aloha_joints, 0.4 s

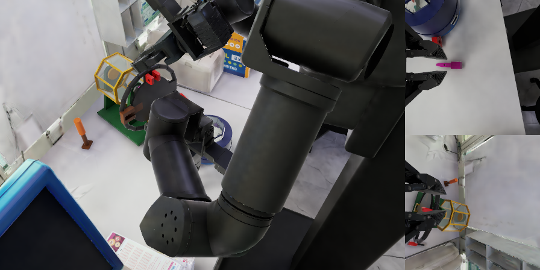R joints -13 -2 43 -125 -63 54 -89, 420 35 301, 76 -2 -65, -2 -100 0, 36. L joints -12 41 -46 -109 -75 -53 -72, 237 142 38, 9 -2 -100, 21 98 0, 27. Camera -21 596 847, 27 -58 -77, -90 -43 0
[-0.207, 0.715, -0.807, -1.907, -1.309, -0.925, -1.257, 0.26, -0.233, -0.040, 0.743, -2.176, -1.106, 0.943, -1.555, 0.35]

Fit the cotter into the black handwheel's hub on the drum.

[-0.214, 0.700, -0.820, -1.874, -1.349, -0.926, -1.220, 0.25, -0.233, -0.040, 0.743, -2.176, -1.106, 0.943, -1.555, 0.34]
